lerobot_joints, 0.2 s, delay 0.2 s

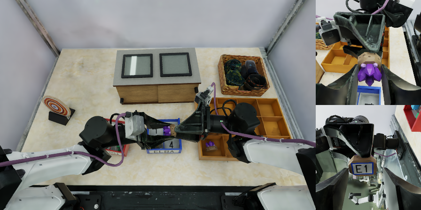R joints 20 85 20 65 -64 87, 203 -54 191, 11 99 1, 4 1 -100, 52. L joints -43 83 23 68 39 0, 198 -28 200, 12 -98 12, -99 -13 -8, 34. Camera -5 -5 709, 50 2 -87, 0 -100 -2
{"right_j1.pos": 19.9, "right_j2.pos": 84.5, "right_j3.pos": 20.4, "right_j4.pos": 64.7, "right_j5.pos": -64.1, "right_j6.pos": 87.1, "right_grip.pos": 60, "left_j1.pos": -42.7, "left_j2.pos": 82.9, "left_j3.pos": 23.2, "left_j4.pos": 68.2, "left_j5.pos": 39.3, "left_j6.pos": -0.4, "left_grip.pos": 39}

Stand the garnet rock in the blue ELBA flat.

{"right_j1.pos": 5.9, "right_j2.pos": 68.1, "right_j3.pos": 22.0, "right_j4.pos": 25.3, "right_j5.pos": -63.6, "right_j6.pos": 70.3, "right_grip.pos": 60, "left_j1.pos": -39.7, "left_j2.pos": 73.2, "left_j3.pos": 31.6, "left_j4.pos": 27.6, "left_j5.pos": 40.9, "left_j6.pos": 15.2, "left_grip.pos": 27}
